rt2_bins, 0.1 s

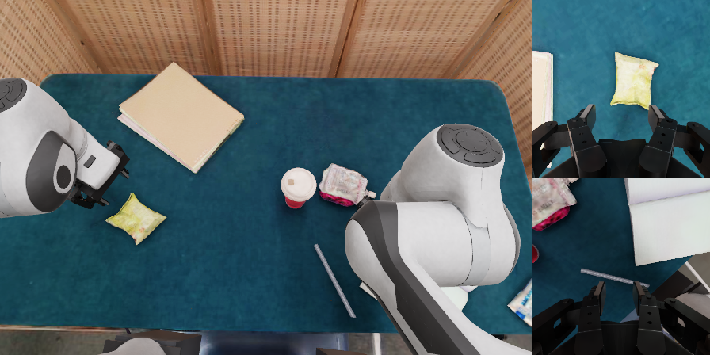R 299 -216 201, -13 2 -99, -67 -74 7, 32. L 367 334 168, -1 -3 -100, -92 40 -1, 60. Camera 143 -20 861, 37 4 -93, 10 -99 0

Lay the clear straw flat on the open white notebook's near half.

0 126 131 121 129 130 142 159 131 134 118 127 128 121 75
